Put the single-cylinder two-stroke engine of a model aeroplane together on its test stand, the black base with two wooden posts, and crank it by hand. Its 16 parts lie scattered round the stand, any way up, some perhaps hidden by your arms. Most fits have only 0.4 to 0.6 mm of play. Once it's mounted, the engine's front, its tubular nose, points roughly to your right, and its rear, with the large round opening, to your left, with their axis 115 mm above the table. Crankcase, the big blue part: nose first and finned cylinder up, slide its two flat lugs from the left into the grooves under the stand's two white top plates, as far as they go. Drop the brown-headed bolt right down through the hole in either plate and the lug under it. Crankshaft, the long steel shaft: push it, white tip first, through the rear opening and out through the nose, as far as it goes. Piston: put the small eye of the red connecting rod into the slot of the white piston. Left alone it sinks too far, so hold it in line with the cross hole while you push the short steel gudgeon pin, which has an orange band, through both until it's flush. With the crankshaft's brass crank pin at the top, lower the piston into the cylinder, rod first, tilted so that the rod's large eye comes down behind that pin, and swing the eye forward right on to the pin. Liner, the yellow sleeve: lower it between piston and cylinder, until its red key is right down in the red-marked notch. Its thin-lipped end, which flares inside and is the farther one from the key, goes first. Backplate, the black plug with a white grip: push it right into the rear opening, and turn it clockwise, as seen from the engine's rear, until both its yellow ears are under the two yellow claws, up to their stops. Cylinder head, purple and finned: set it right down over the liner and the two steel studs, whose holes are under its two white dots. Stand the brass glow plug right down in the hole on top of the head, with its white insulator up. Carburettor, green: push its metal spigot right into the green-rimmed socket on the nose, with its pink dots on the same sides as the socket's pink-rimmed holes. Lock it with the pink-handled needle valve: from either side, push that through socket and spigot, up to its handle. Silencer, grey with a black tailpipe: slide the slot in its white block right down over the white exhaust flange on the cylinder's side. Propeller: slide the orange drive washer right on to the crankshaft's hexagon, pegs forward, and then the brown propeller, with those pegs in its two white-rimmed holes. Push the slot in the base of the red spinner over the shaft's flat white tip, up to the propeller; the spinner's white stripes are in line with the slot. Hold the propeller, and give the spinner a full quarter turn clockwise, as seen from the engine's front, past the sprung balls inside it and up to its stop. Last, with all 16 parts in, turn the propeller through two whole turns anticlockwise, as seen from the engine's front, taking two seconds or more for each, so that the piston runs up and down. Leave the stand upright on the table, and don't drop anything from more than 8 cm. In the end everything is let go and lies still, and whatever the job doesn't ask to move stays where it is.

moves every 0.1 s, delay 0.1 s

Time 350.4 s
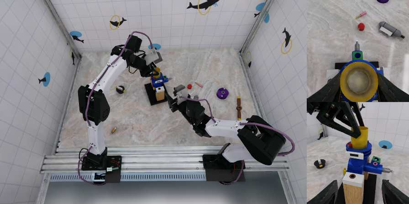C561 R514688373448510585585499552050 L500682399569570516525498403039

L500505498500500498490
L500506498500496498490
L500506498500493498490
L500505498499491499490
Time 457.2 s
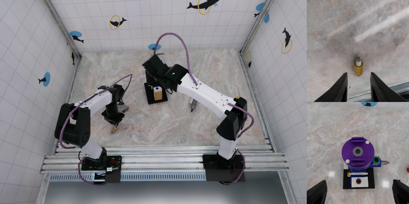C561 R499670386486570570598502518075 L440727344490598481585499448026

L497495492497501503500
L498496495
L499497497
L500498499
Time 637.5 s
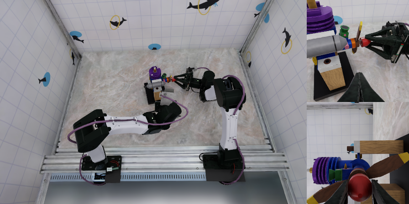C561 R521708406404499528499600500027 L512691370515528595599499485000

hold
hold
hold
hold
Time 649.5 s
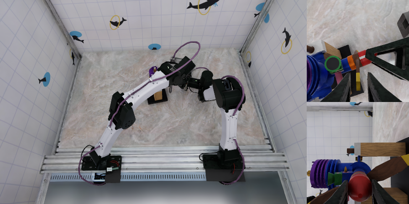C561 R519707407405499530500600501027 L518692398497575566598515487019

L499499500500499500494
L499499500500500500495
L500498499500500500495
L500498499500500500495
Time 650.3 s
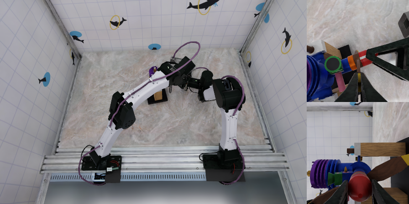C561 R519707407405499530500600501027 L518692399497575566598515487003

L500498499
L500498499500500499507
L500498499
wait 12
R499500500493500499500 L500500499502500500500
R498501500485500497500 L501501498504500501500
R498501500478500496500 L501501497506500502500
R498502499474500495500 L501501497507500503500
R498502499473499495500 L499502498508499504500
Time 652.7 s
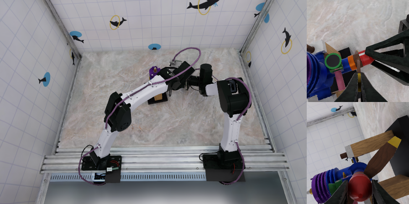C561 R519708407405517528506593464027 L518693397498570572598516488003

R499502498472499495500 L500502498509498504500
R499501498472499495500 L500502497509498504500
R499501497472499495500 L500502497508498504500
R499501497473499494500 L499502497508499504500
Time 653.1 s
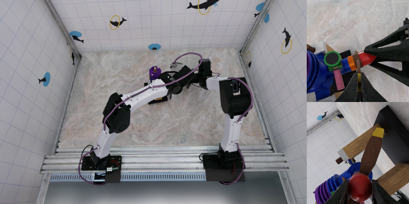C561 R519708407406528521511580441027 L518693397496564577598518489003

R499501497474499495500 L499502497508499504500
R500502497474499495500 L500503497508499505500
R500503497474498497500 L500503497508499505500
R499503497481498499500 L500503498506499505500
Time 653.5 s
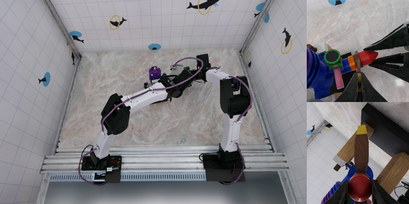C561 R519708406410540514515561422027 L518693396496559581598519491003

R499502497488498501500 L500502499505499504500
R499502498493498502500 L500502499503499504500
R499502498495497503500 L500502499503500504500
R499502498495497504500 L499501499502500503500
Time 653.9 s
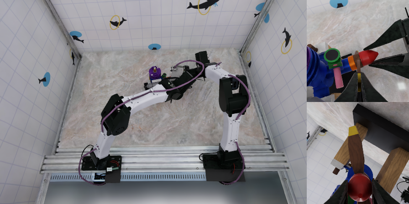C561 R519708406411544510517553417027 L518694396495556582598520492004

R499502498496497504500 L499501500502500503500
R499502498496498504500 L499501500
R499501498497498504500
R499501498498498504500
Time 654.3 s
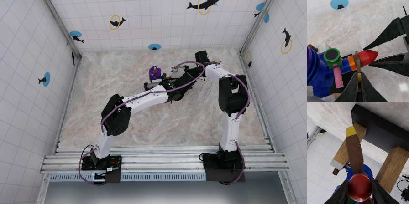C561 R519708406411545509517551416027 L518694395494555583597522492004

R499501498498498504500
R499501498493498503500
R499501498489499501500
R500501497485499499500
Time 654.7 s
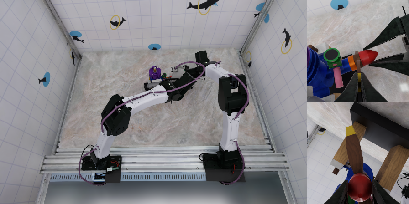C561 R519709406410543507517548414027 L518694395494555583597522492004

R500501497484499497500
R500501497485500497500
R500501497486500498500
R500501497488500498500
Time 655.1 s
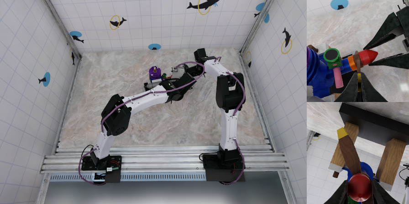C561 R519709406411545499518534408027 L518694395494555583597523492004

R500501497487500497500
R500501497487500497500
R500501497487500497500
R500501497488500497500
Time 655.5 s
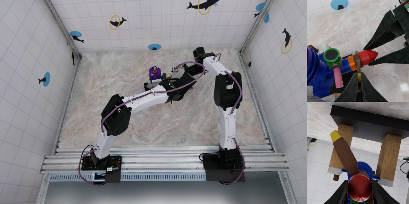C561 R519709406412547493519521404027 L518694395494555583597523492004

R500501497488500497500
R500501497488500497500
R500500497488500497500
R500500497488500497500
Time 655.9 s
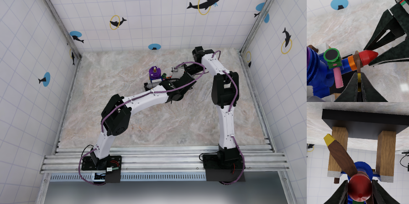C561 R519709405413548487519508402027 L518694395494555583597523492004

R500500497488500497500
R500500497488500497500
R500500497488500497500
R500500497491500498500
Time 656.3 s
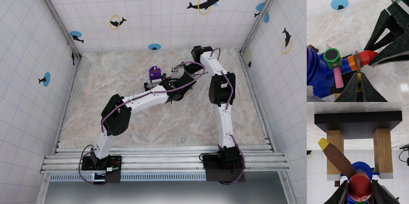C561 R519709405415549481520497402027 L518694395494555584597523492004

R500500500500500500500
R500500500500500500500
hold
hold
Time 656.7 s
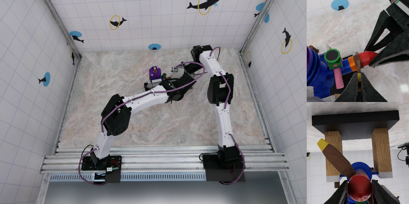C561 R519709405415549479521494402027 L518694395494554584597523492003

hold
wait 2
R500500500500500500516
R500500500500500500516
R500500499499500500511
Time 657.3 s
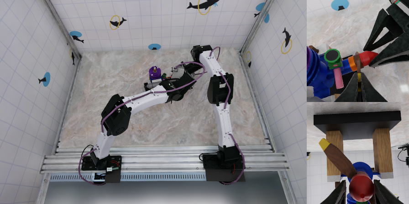C561 R519709406415549480521497402037 L518694395494554584597523492003

R502501495496500499500
R502501494495500498500
R502501494495500498500
R502502494495500498500
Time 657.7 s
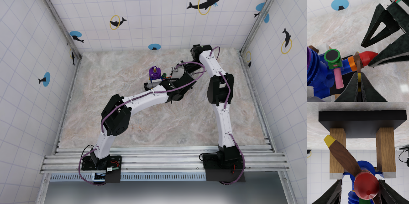C561 R519708407415549481521499402042 L518694395494554584597523492003

R502505494495500498500
R502505495496500499500
R502505497497500499500
R502506498
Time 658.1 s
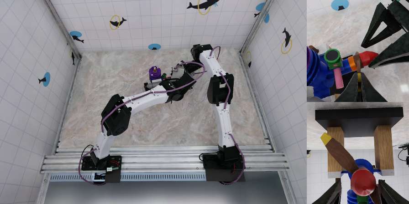C561 R519707406415549480521497402042 L518694395494554584597523492003

R501505499
R501504500
R501502500
hold
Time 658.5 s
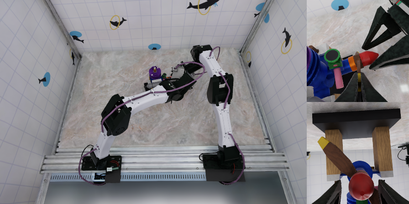C561 R519708405415548479521495402042 L518694395494554584597523492003

hold
L500500500500500500518
L500500500500500500518
L501500500500501499511
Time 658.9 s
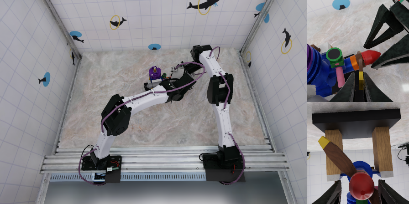C561 R519708405415548479521495402042 L517694395492554583597525493015

L504500501
L504500501
L505498501500501497500
L506498501501501497500
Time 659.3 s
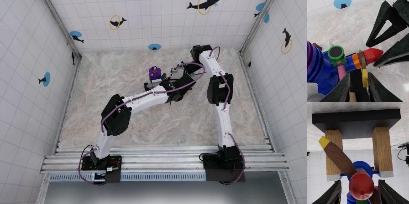C561 R519708405415548479521495402042 L516695395491555583596526493020

L506497501501501497500
L505497501500501497500
L504498501
L503499501
L503499500
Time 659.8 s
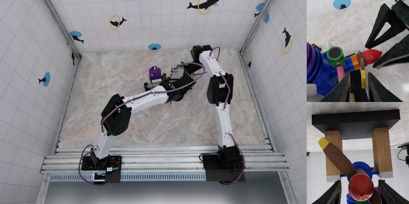C561 R519709405415549479521494402042 L517694395492554583597525493020

L503498500
L502498500
L501498500
L501498501
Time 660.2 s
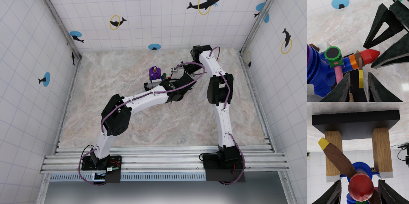C561 R519709405415549479521494402042 L518695395493555583597524492020

L501498500
L501498501
L501498501
L500498501
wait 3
R511498505508500502500 L501493490
R522497509516499503500 L501486480501499500500
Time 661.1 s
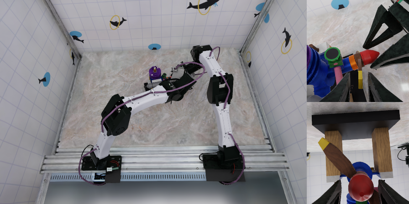C561 R519709405415549479521494402042 L518694395494555583597523492020

R527491508520498505500 L511470477507500492500
R530477509525498506500 L521453477513501484500
R519457511533494508500 L512452474519502478500
R506444512540490509500 L501455471524502473500
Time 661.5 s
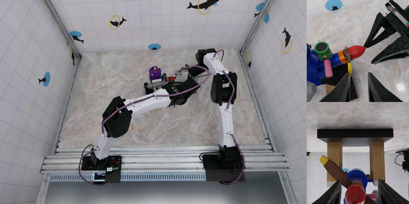C561 R527713405414548482522503403042 L524691389500552585598518489020

R494441513549485511494 L476478462522502477500
R490439515556482513494 L465493459520502481500
R487447513560480514488 L462501464516502487500
R486455511562479515490 L466499472513501491500
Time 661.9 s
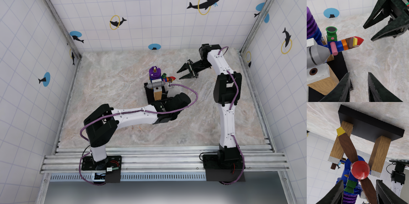C561 R527704408413548488533539414035 L517693375512539591599505485020

R484463507562478514488 L480488487510499492500
R483469504562478514488 L488482495508498493500
R483472501560479514488 L494481499506498494500
R484472498557480513490 L492485498505498496500
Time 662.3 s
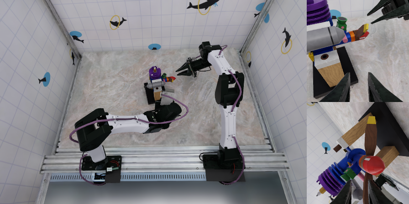C561 R524700409410543493541576450017 L513694371516532593599501483020

R487471498548484512492 L491488497504498498500
R489471498540487511494 L490489497504498499500
R491471500530491509495 L492491497503498499500
R493472501522494508500 L495495498
